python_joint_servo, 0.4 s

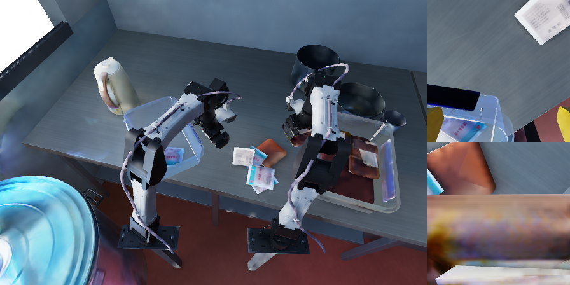R joints -13 106 105 -86 3 -33, 342 -315 192, 5 -5 -100, 35 -94 6, 71. L joints -32 111 106 -75 3 20, 340 9 171, 14 -13 -98, -79 -61 -3, 93. Camera -179 -20 890, 56 3 -83, 3 -100 -1
right.servo_j([-0.223, 1.846, 1.841, -1.508, 0.044, -0.577])
right.gripper.move(0.071)
left.servo_j([-0.559, 1.930, 1.853, -1.311, 0.046, 0.356])
left.gripper.move(0.093)

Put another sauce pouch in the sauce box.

right.servo_j([-0.426, 1.748, 1.741, -1.499, 0.039, -0.618])
right.gripper.move(0.066)
left.servo_j([-0.661, 2.047, 1.920, -1.266, 0.102, 0.645])
left.gripper.move(0.094)
